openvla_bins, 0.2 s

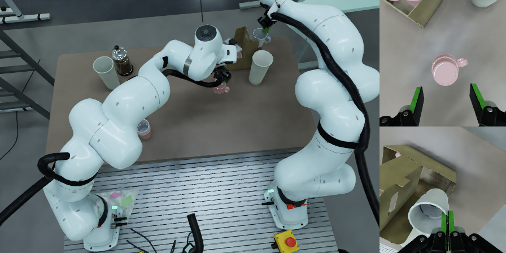R 331 -419 1187, -4 45 89, 83 -49 29, 4. L 127 -221 1202, 21 24 95, 71 64 -31, 70. Camera 1131, -2 -40 -92

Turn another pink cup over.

127 130 132 128 128 128 1 128 128 128 126 124 127 198
